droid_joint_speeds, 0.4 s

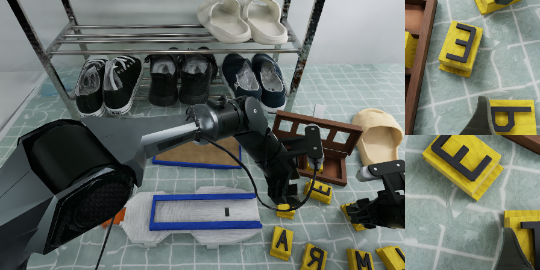R joints -8 80 -19 70 13 -86, 254 -302 31, 49 9 -87, 18 -98 0, 35. L joints -44 124 -100 -41 51 75, 278 -155 79, -12 -59 -80, -98 22 -1, 58. Camera 2 35 527, 69 0 -72, -1 -100 0

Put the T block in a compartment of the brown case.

[0.06, -0.23, -0.21, -1.20, 0.24, 1.39, 1.00, 0.08, -0.08, 0.05, 0.06, 0.05, 0.02, 0.39]
